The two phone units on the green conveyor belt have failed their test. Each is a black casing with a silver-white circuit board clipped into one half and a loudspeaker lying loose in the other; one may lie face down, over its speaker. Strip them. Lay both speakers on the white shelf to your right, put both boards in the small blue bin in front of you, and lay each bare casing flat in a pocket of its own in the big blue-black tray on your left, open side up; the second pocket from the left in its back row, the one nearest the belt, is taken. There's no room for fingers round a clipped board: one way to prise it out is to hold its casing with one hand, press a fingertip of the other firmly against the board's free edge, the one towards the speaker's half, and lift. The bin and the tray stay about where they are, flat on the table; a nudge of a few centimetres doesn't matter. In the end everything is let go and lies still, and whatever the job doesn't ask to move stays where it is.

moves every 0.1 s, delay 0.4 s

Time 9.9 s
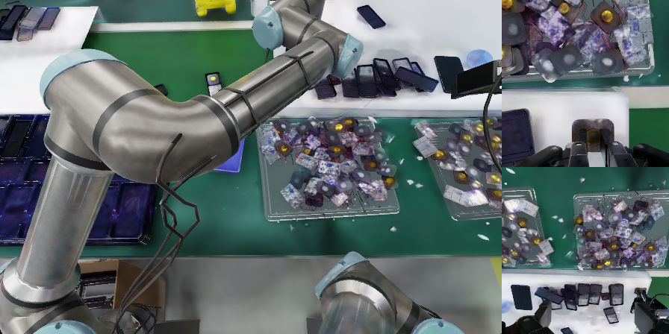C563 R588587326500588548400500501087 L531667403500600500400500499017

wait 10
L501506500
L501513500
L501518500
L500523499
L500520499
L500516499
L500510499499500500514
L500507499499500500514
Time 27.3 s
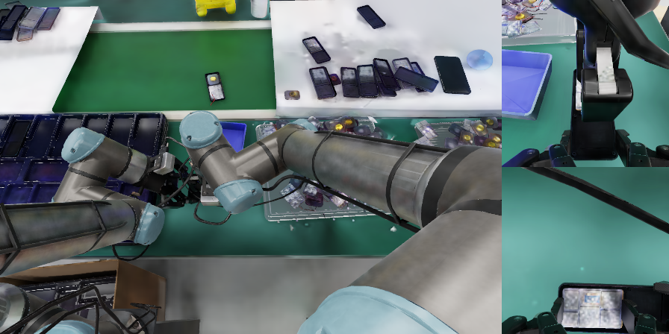C563 R477686323500600500400500500065 L460684323558582500501500400051

hold
hold
hold
R502488499500500500460
R504476499
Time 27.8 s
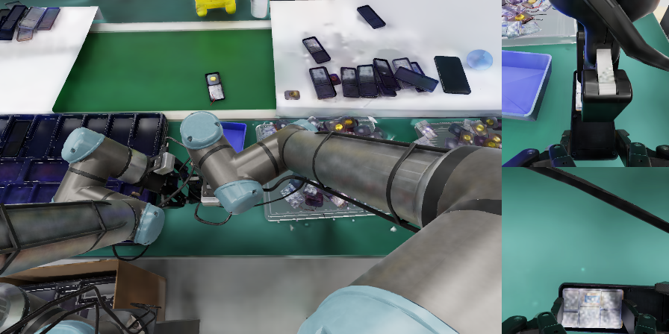C563 R477686323500600500400500500065 L460684323558582500501500400051

R507462507500494500490
R509451514500489500490
R509455528500473500490
R509462537500460500490
R508471547500448500490
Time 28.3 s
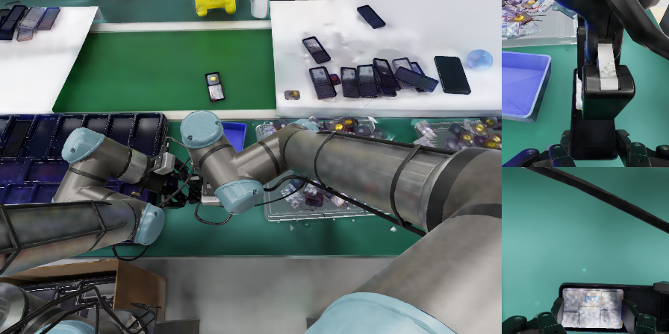C563 R478683323500600500400500499065 L460684323558581500501500400051

R508478553500441500490
R508483557500437500490
R508486559500435500490
R508487560500435500490
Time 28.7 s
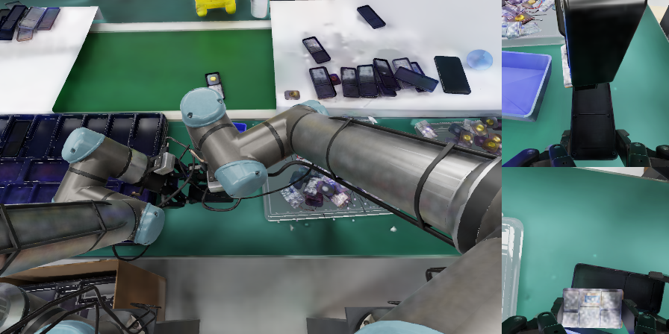C563 R480673329500600500403500475065 L460684323558582500501500400051

R507488560500435500490
R507489555500441500490
R506490550500447500490
R505492539500458500490
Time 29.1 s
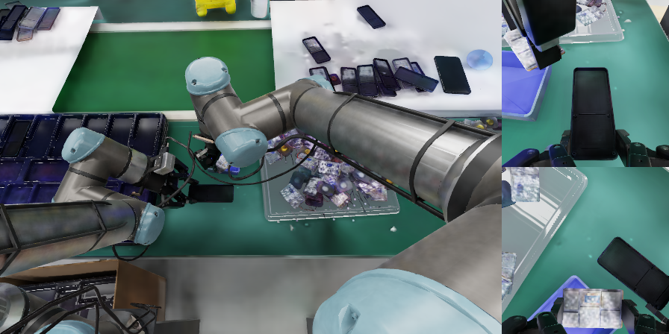C563 R482669343500600500429500430065 L460684323558582500501500400051

R504494530500468500490
R503496520500479500490
R502498512500488500490
R501499507500494500490
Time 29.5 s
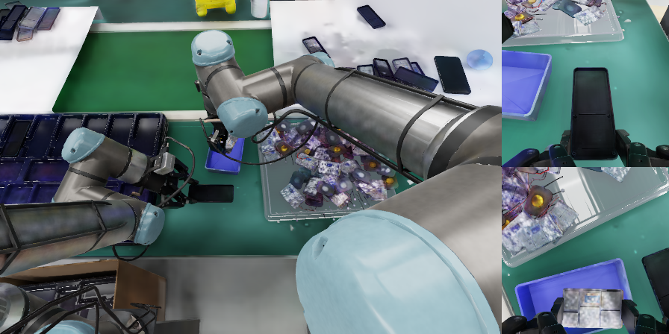C563 R483666356500600500470500405065 L460684323558582500501500400051

R500500504499497500490
hold
hold
hold
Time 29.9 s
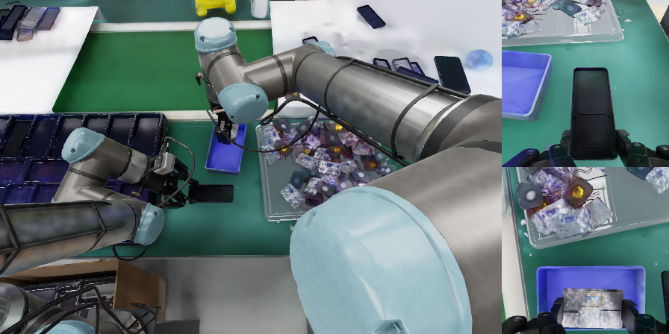C563 R484665360500600500486500401065 L460684323558582500501500400051

hold
hold
hold
hold
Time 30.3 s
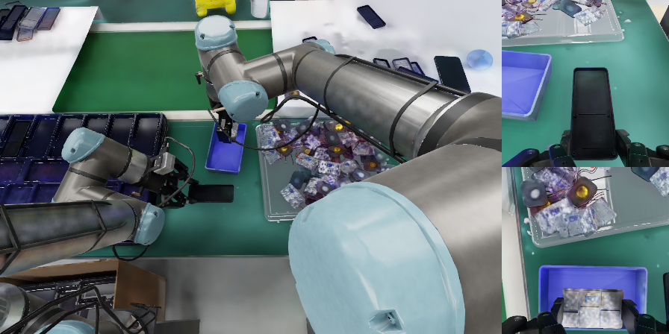C563 R484666361500600500488500401065 L460684323558582500501500400051

hold
R497509503 L498488500
R494518507501499500490 L496476500
R492536509 L489456501
R491550511 L483440503
R493554508 L466444515500483500490
R496555505 L451451526500467500490
R498547502 L436466537500452500490
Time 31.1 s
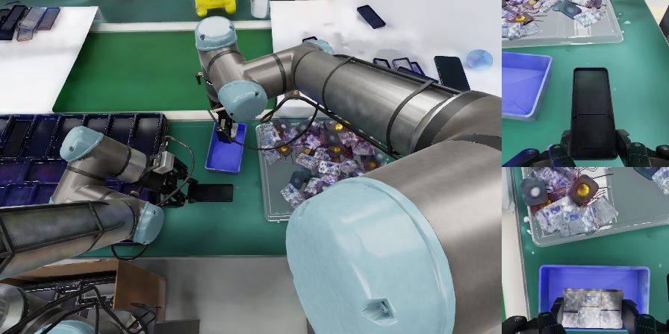C563 R483668362500600500488500401065 L459681323558582500501500400051

R499540500 L426477545500442500490
R500527499500499500514 L420486549500437500490
R500517499500499500513 L417490551500434500490
R500509499500499500513 L415492552501433500490
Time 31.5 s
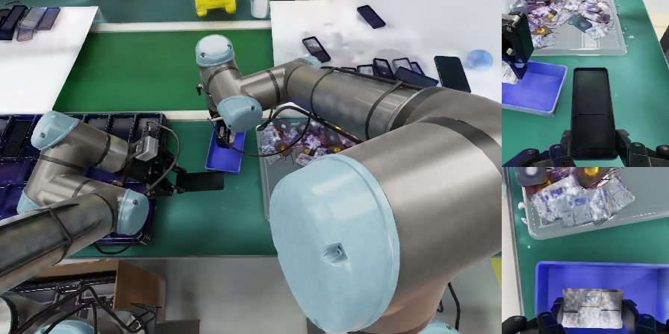C563 R481681364500600500488500401065 L451668328557582509517500401051

R500504499500499500513 L414493552501432500490
R500490499499499500513 L414494551501433500490
R500477499 L414494551501433500490
R504454496 L423497545501440499490
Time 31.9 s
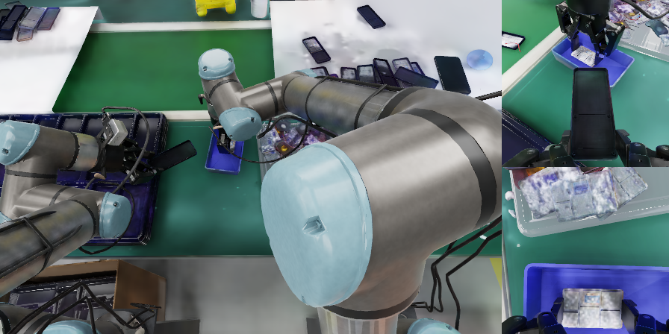C563 R481687364500600500489500401065 L432664340544582536564500424051

R508433495 L433499540501447499490
R524433485501513500510 L452507528501463500490
R538439476501526500510 L469513518501477500490
R556453463501539500510 L483512510501487500490
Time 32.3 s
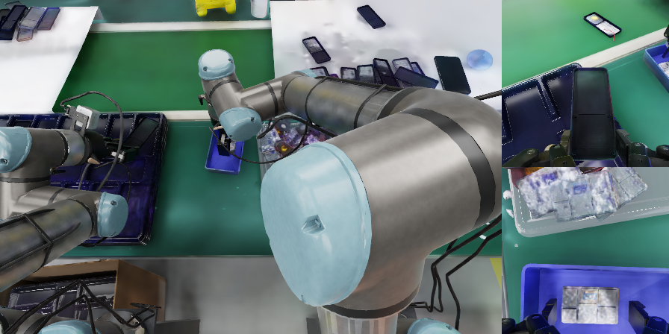C563 R481684364500600499490499401078 L411664352517582554595500470051

R571467452500549500510 L492510505500494500490
R581476445500554500505 L496506502
R587482441500558500500 L498503501
R590484439500559500500
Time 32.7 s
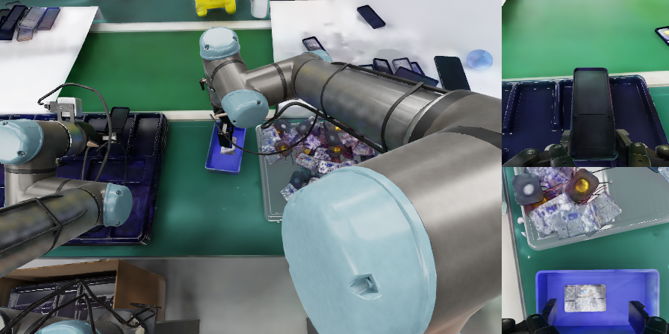C563 R487669360500600500477500403083 L400665358501582557600500499051

R591486438500560500500
R591487438500560500500
R591488438500559500500
R583489443500554500500
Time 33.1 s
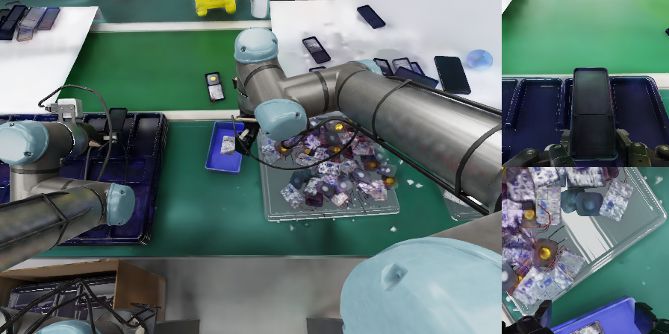C563 R507663347500600500436500423087 L400667359500582557600500501051

R576490448500550499500
R559492458500539499500
R546494467500531499500
R530496478500520500500
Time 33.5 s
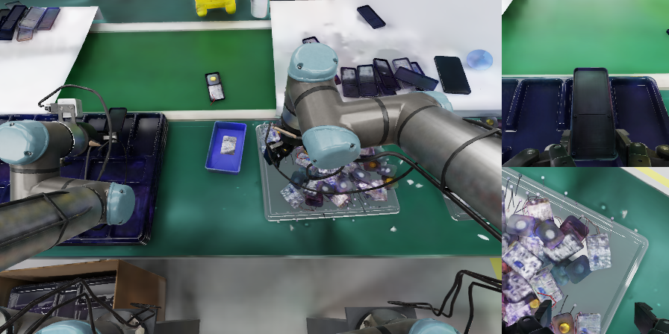C563 R530660333500600500407500463087 L399667359499582557600500501051

R518498487500512500500
R510499493500506500500
R504500496
R502500498
